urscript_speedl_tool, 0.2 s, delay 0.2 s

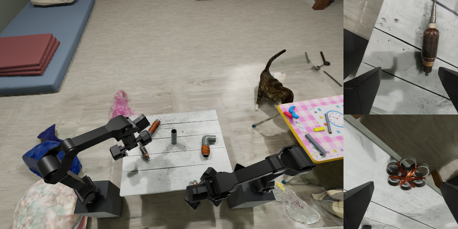R 104 863 178, -26 93 24, -66 1 -75, 80. L -195 800 331, -1 100 0, 86 1 52, 69. Camera 902, -1 83 56, 100 1 0

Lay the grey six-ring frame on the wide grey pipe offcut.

speedl(in_tool([0.004, 0.001, 0.017, 0.00, 0.00, 0.00]), a=5) # right
rq_move(33) # right
speedl(in_tool([0.000, 0.000, 0.000, 0.00, 0.00, 0.00]), a=5) # left
rq_move(47) # left
